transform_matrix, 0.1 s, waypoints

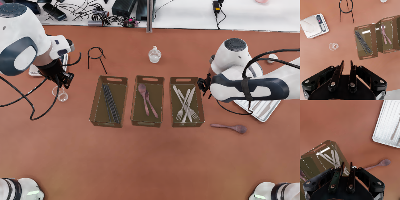R 454 -284 113, 0 -2 -100, -47 -88 1, 25. L 403 345 264, 0 0 -100, -24 -97 0, 27. Camera -5 5 961, 45 -1 -89, 1 -100 2
right matrix: 0.882 -0.471 0.004 0.454 -0.471 -0.882 -0.018 -0.284 0.012 0.014 -1.000 0.113; gripper: 0.025
left matrix: 0.971 -0.237 -0.001 0.403 -0.237 -0.971 0.004 0.345 -0.001 -0.003 -1.000 0.264; gripper: 0.027

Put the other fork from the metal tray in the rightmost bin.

right matrix: 0.881 -0.474 0.000 0.455 -0.474 -0.881 0.000 -0.348 0.000 0.000 -1.000 0.111
left matrix: 0.972 -0.235 0.008 0.403 -0.235 -0.972 0.003 0.345 0.007 -0.005 -1.000 0.264
